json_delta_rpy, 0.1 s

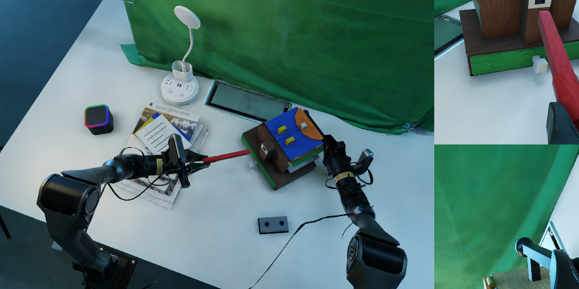R 569 -186 78, 85 45 -25, -22 -12 -97, 24. L 359 144 112, 51 -78 -36, -83 -56 2, 17. Camera 31 -19 1020, 39 15 -91, 35 -94 0

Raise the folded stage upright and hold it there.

{"right": {"position": {"x": -3.7, "y": -0.9, "z": -0.6}, "rotation": {"roll": 0.0, "pitch": 0.0, "yaw": -1.4}, "grip": 0.17}, "left": {"grip": 0.00}}
